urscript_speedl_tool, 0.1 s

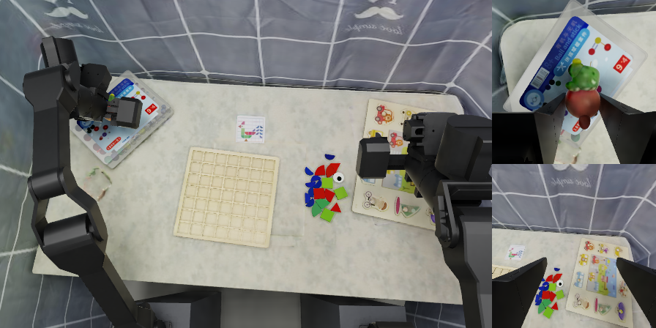R 252 588 226, 2 68 74, 100 -2 0, 86. L -330 765 358, 4 97 25, 99 0 -17, 34. Camera 851, -3 95 30, 100 3 0

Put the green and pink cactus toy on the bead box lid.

speedl(in_tool([0.000, 0.000, 0.000, 0.00, 0.00, 0.00]), a=5) # right
rq_move(0) # right
speedl(in_tool([0.010, 0.011, 0.012, -0.02, -0.03, -0.05]), a=5) # left
rq_move(186) # left
